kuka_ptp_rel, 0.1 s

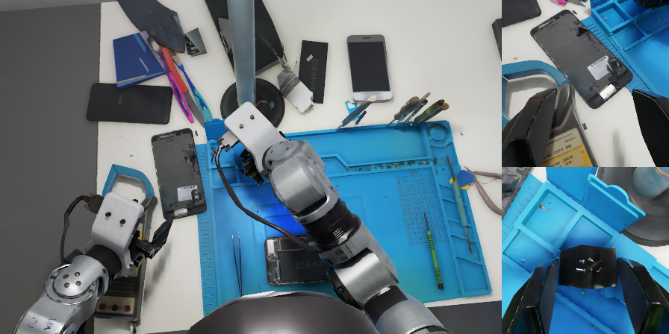R joints -61 3 17 12 -12 85 29, 342 8 43, 41 31 -86, 61 -79 1, 43. L joints 5 54 13 -41 -52 54 -9, 244 167 79, 66 -40 -64, -51 -86 1, 56. Camera 118 26 711, 29 -2 -96, -6 -100 0

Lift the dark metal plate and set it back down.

R: PTP_REL {A1 -1.84, A2 0.32, A3 -0.15, A4 2.67, A5 0.15, A6 0.37, A7 0.21}
R: GRIP(32.7)
L: GRIP(55.9)
